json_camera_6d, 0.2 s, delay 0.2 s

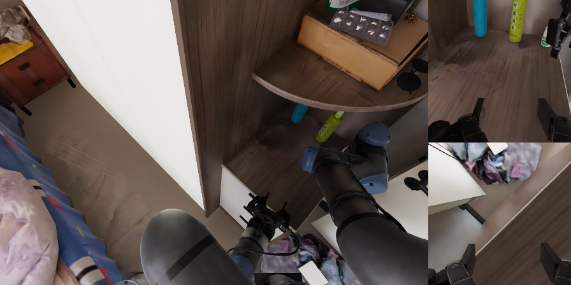R 476 130 977, 8 51 86, -100 3 7, 69. L 210 196 864, 51 -45 73, 84 46 -30, 58. Camera 985, 0 -46 -89
{"right": {"position": [0.476, 0.130, 0.977], "rotation": [-0.005, 0.860, -0.511, -0.997, 0.035, 0.067], "gripper": 0.069}, "left": {"position": [0.210, 0.196, 0.864], "rotation": [0.200, -0.766, -0.610, 0.838, 0.457, -0.299], "gripper": 0.058}}

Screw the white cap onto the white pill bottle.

{"right": {"position": [0.477, 0.157, 0.952], "rotation": [0.027, 0.884, -0.466, -1.000, 0.027, -0.006], "gripper": 0.080}, "left": {"position": [0.210, 0.195, 0.863], "rotation": [0.199, -0.766, -0.611, 0.838, 0.457, -0.299], "gripper": 0.058}}
